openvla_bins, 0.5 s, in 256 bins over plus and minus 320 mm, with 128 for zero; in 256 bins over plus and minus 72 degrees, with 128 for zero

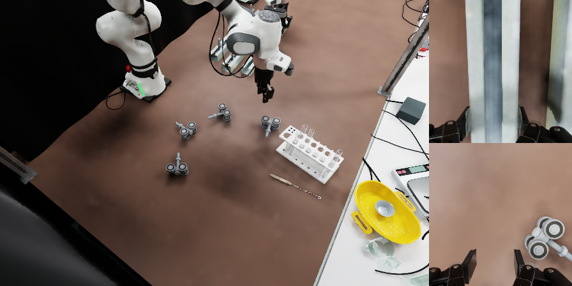R 204 -198 1069, 11 57 81, 28 77 -57, 50. L 369 -656 1481, 7 58 81, -85 -40 36, 57. Camera 870, -7 -58 -81

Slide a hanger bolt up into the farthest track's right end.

131 152 117 128 134 143 158 128 128 128 128 128 128 95
